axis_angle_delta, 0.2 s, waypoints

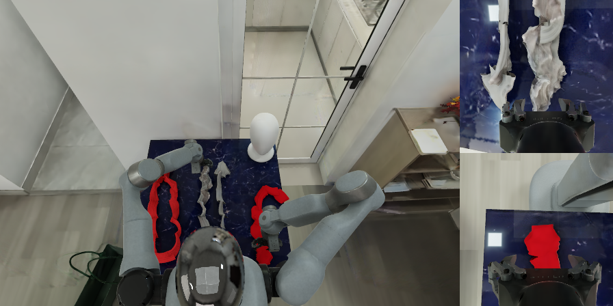R 187 -218 67, -15 0 -99, -1 100 0, 94. L 663 70 47, 25 -16 -96, -2 99 -17, 65. Camera -85 -33 1344, 55 -3 -84, -5 -100 0

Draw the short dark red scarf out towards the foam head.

right position: 3.5 -0.9 1.7; rotation: 0.00 -0.94 0.34 1.2; gripper: 9.4
left position: -0.1 0.4 1.7; rotation: -0.22 -0.73 0.65 0.4; gripper: 6.5
